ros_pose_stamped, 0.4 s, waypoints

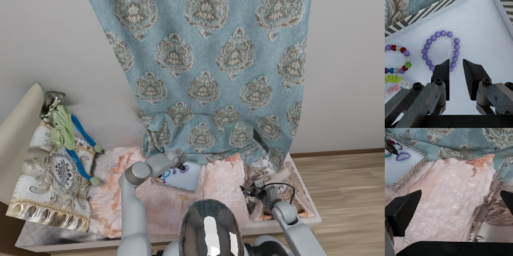R 413 -315 275, 77 25 -58, 30 -95 -2, 98. L 650 54 71, 25 -30 -92, -72 -70 3, 20. Camera -69 42 1345, 66 -4 -75, -7 -100 0
right_pose: {position: {x: 0.4133, y: -0.3153, z: 0.2746}, orientation: {x: -0.879, y: -0.131, z: -0.452, w: 0.077}}
right_gripper: {position: 0.0984}
left_pose: {position: {x: 0.6497, y: 0.0545, z: 0.0712}, orientation: {x: 0.905, y: -0.378, z: 0.174, w: 0.092}}
left_gripper: {position: 0.0198}

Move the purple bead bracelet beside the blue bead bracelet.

left_pose: {position: {x: 0.6504, y: 0.0488, z: 0.0720}, orientation: {x: 0.889, y: -0.413, z: 0.179, w: 0.079}}
left_gripper: {position: 0.0206}
